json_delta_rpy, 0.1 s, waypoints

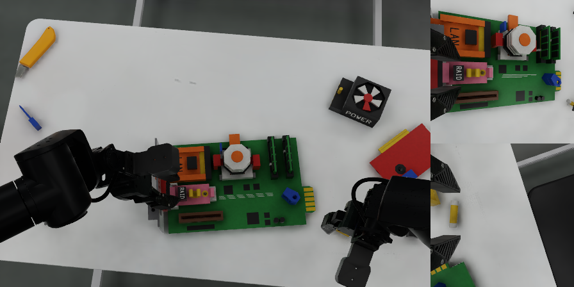R 314 -218 45, 0 1 -100, 30 95 1, 61. L 362 152 95, 8 -48 -88, -99 -17 0, 36. Camera 128 38 1158, 31 3 -95, 10 -99 0

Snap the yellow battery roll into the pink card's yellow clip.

{"right": {"position": {"x": -0.5, "y": -0.3, "z": -1.6}, "rotation": {"roll": 0.0, "pitch": 0.0, "yaw": 0.1}, "grip": 0.60}, "left": {"position": {"x": 0.6, "y": 0.3, "z": -0.1}, "rotation": {"roll": 0.0, "pitch": 0.1, "yaw": 0.1}}}
